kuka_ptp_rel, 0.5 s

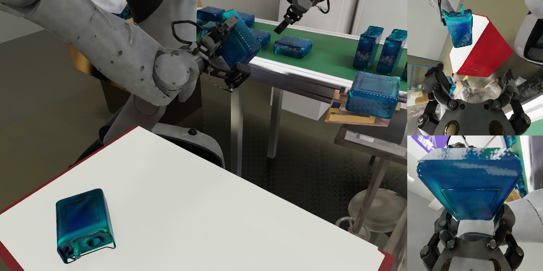R joints -60 8 13 -124 96 -24 58, 219 -169 223, 29 95 11, -57 26 -78, 102. L joints 157 69 -131 -77 73 -2 71, 345 -2 206, -50 -78 -37, -39 58 -71, 120. Camera 437 -924 501, -29 74 -61, 94 33 -5

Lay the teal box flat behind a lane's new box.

R: PTP_REL {A1 0.02, A2 -11.19, A3 0.03, A4 1.32, A5 -0.07, A6 -3.57, A7 -3.90}
R: GRIP(61.5)
L: PTP_REL {A1 4.00, A2 1.31, A3 -2.54, A4 0.25, A5 -4.25, A6 0.20, A7 -0.99}
L: GRIP(120.6)
